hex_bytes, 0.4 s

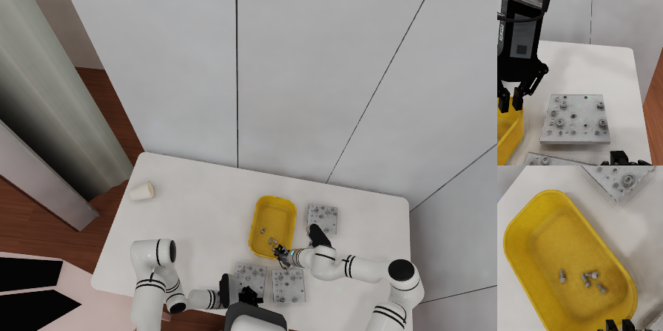R 140 1263 289, -28 93 25, 61 37 -70, 13. L 71 1285 139, 80 60 5, 7 0 -100, 0. Camera 1359, 2 89 46, 100 -2 0

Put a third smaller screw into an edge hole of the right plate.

7D86FC8D46F9B4E434CE37FA8007FF800800800FFF
